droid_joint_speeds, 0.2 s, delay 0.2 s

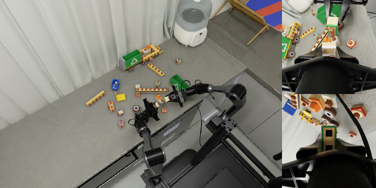R joints 13 89 -41 -78 -46 17, 320 -67 121, 36 84 -41, -87 14 -48, 31. L joints -18 87 -54 -72 43 -44, 316 51 144, 39 -76 -52, -83 -5 -55, 30. Camera -135 486 1302, 43 -30 -85, -58 -81 0

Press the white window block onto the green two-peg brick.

[-0.04, 0.10, 0.08, 0.26, -0.27, -0.25, 1.00, 0.06, 0.04, 0.10, -0.35, 0.11, 0.29, 1.00]
